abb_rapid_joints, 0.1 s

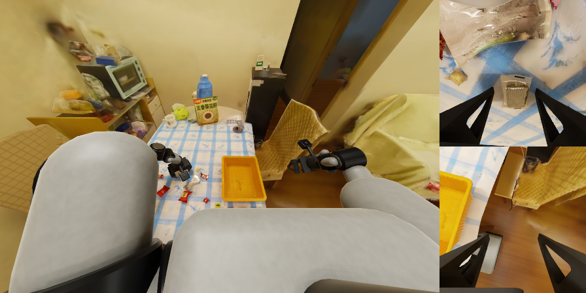R joints 24 45 29 -141 27 78 -26, 429 -331 147, 48 13 -87, 25 -97 0, 89. L joints -20 47 -31 -82 -60 -41 -59, 464 286 14, 0 -1 -100, -55 83 -1, 75. Torso joints 658. Base. Camera 66 61 661, 69 0 -72, 0 -100 0
T_ROB_R: MoveAbsJ [24.3,45.4,29.5,-141.3,27.2,78.4,-26.0], vmax, fine, tool0;
T_ROB_R: g_MoveTo 89.2;
T_ROB_L: MoveAbsJ [-20.3,47.4,-31.5,-81.5,-60.1,-41.5,-59.1], vmax, fine, tool0;
T_ROB_L: g_MoveTo 74.6;
Set_torso [657.5];
Set_base [0.0,0.0,0.0];

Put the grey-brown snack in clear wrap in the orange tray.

T_ROB_L: MoveAbsJ [-20.3,47.6,-31.5,-81.7,-59.8,-41.3,-59.1], vmax, fine, tool0;
T_ROB_L: g_MoveTo 75.2;
Set_base [-0.2,0.0,0.0];
